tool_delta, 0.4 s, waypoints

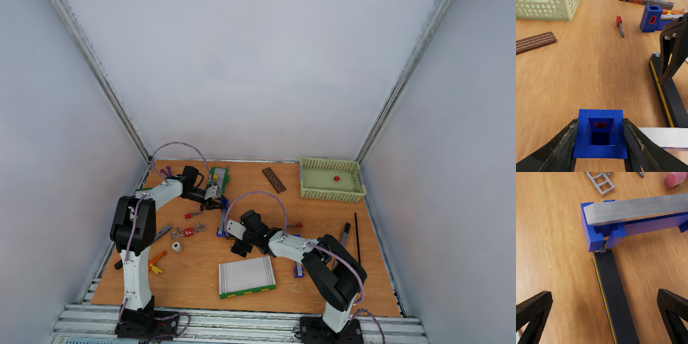R -85 844 349, -58 75 33, 30 -18 94, 92. L -148 806 484, 86 51 -3, -5 2 -100, 36. Camera 895, 0 77 63, 100 0 0

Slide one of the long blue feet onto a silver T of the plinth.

R500500500500500500501 L493498501500500499464
